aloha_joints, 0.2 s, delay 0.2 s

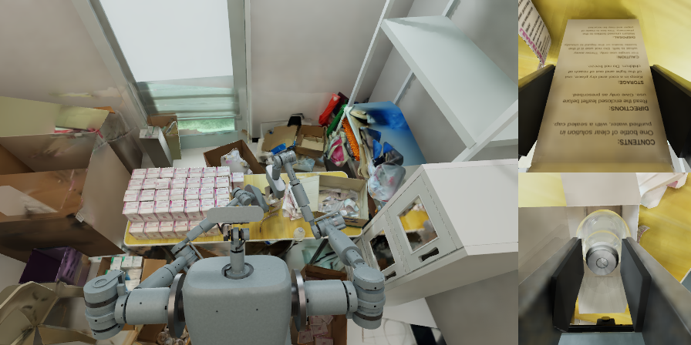R joints 0 91 69 -72 14 113 91, 577 -170 148, 1 0 -100, -94 -35 0, 28. L joints -2 113 -41 -47 -34 60 -160, 567 -147 68, 21 -55 -81, 93 36 0, 66. Camera -117 -45 1415, 55 -3 -83, -5 -100 1
[-0.043, 1.969, -0.712, -0.827, -0.595, 1.041, -2.788, 0.75, 0.003, 1.592, 1.213, -1.248, 0.249, 1.977, 1.589, 0.32]

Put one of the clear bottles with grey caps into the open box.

[-0.043, 1.969, -0.712, -0.827, -0.595, 1.041, -2.788, 0.72, -0.005, 1.594, 1.209, -1.220, 0.243, 1.948, 1.585, 0.26]
